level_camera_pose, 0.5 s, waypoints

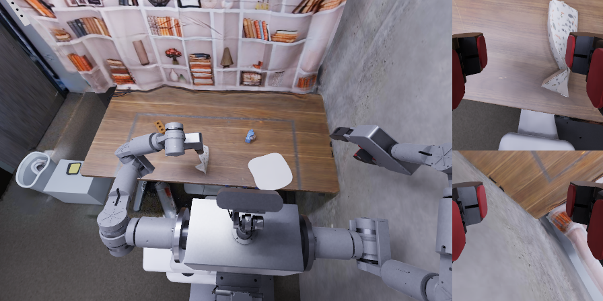R 492 793 499, 4 81 59, -76 -35 54, 106. L -199 1089 636, -4 94 33, 100 3 5, 106. Camera 1224, 0 86 51, 100 -1 0
R623698375504581559424465554106 L450772409496594533600503505106

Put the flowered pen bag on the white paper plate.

R622699375504581559424465554106 L470776422492584553599501514106
